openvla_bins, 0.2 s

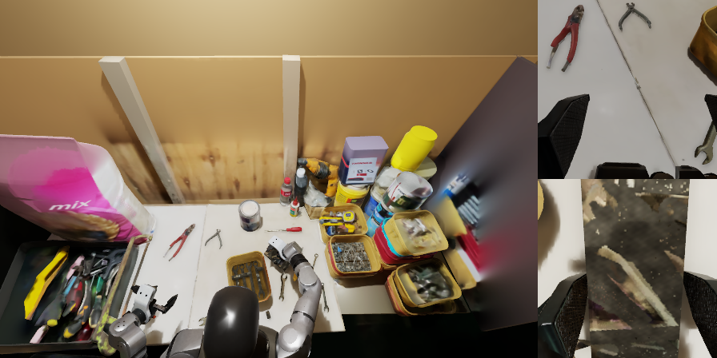R 45 364 1046, -30 45 84, 65 -54 53, 62. L -363 397 791, 28 -18 94, 94 24 -24, 82. Camera 1051, 2 -66 -75

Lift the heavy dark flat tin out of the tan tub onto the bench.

128 130 130 128 128 128 154 128 128 128 128 128 128 255
